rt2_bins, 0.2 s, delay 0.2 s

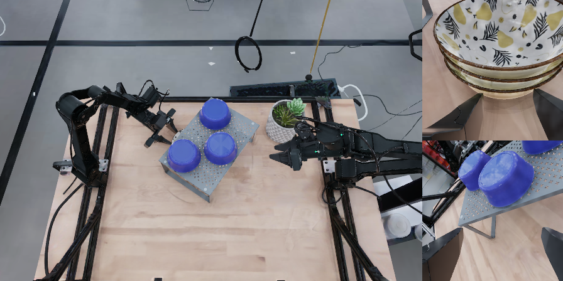R 30 -190 233, 10 89 -45, 68 -39 -62, 66. L 161 160 42, -43 -77 -47, -87 49 -1, 42. Camera -300 -5 1033, 42 2 -91, 1 -100 -1

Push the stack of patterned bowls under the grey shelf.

0 128 128 128 128 128 128 47 124 106 127 111 137 127 122
